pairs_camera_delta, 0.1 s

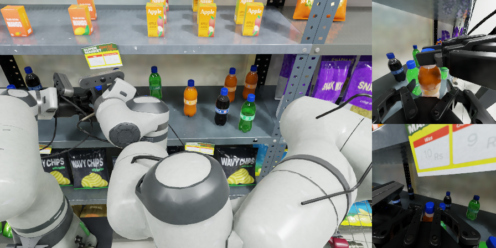R -294 -123 880, -43 -44 78, 90 -27 35, 26. L -288 -58 936, 79 0 61, 51 55 -66, 88. Camera 690, 2 -77 -64

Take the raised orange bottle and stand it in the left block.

R: position x=+0 y=+0 z=+0 rotation rx=+0.1 ry=+0.0 rz=+0.0 grip=-26 | L: position x=+0 y=+1 z=+0 grip=-4
